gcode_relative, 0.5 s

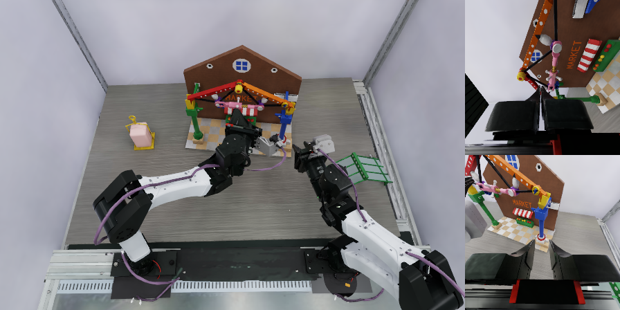R 312 -193 198, 97 25 0, 25 -97 1, 30. L 381 2 280, 97 -26 -1, -1 0 -100, 0. Camera -162 7 966, 50 1 -87, -1 -100 -2

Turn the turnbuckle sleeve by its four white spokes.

T1 G91 G1 X0.0 Y0.0 Z0.0 A0.0 B0.0 C0.0 S29.9
T2 G91 G1 X9.9 Y-2.4 Z6.6 A-0.1 B-0.2 C-0.2 S0.0
